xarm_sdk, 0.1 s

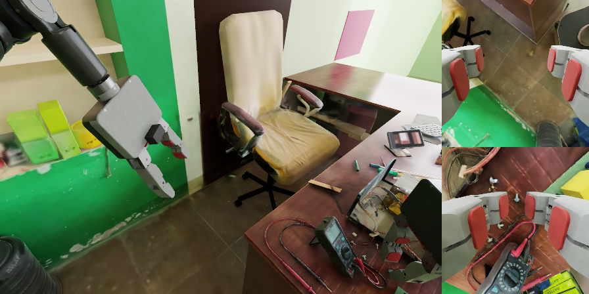R 343 -455 25, 1 0 -100, -99 13 -1, 33. L 501 125 216, 18 -33 -93, -93 24 -27, 106. Base. Camera 73 2 607, 82 0 -58, 0 -100 0
right.set_servo_cartesian([343.3, -455.2, 25.4, -179.6, 0.3, -97.5])
right.set_gripper_position(263)
left.set_servo_cartesian([501.0, 125.3, 215.8, -163.7, -15.5, -109.1])
left.set_gripper_position(850)
base.move(0.0, 0.0, 0.0)

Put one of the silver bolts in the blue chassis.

right.set_servo_cartesian([343.8, -456.1, 25.6, -179.7, 0.3, -98.0])
right.set_gripper_position(174)
left.set_servo_cartesian([501.0, 125.2, 215.8, -163.6, -15.5, -109.1])
base.move(-0.2, -0.1, 0.0)
